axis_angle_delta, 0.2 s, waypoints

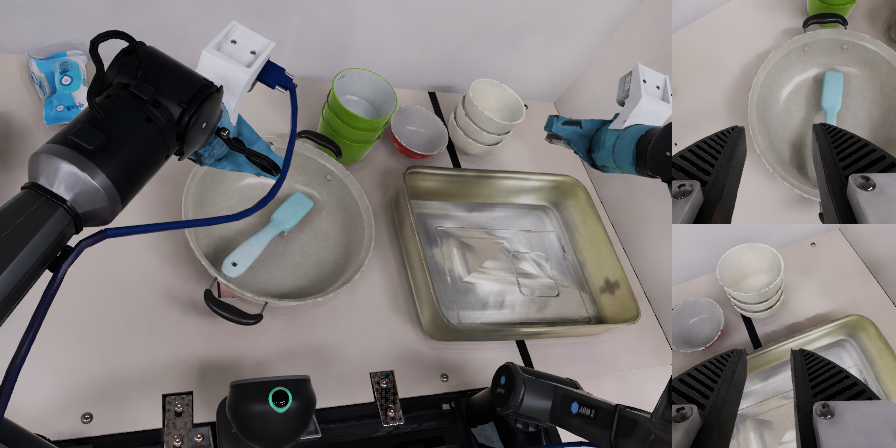R 317 -404 244, 66 -25 -71, -38 -93 -3, 29. L 291 89 238, 51 -33 -79, -55 -83 0, 44. Camera -107 193 734, 48 -35 -80, -18 -94 30

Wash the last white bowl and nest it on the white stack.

right position: -1.7 0.9 -0.1; rotation: -0.58 0.21 0.78 2.1; gripper: 3.0
left position: 0.2 0.1 0.4; rotation: -0.60 -0.44 0.66 0.5; gripper: 4.4
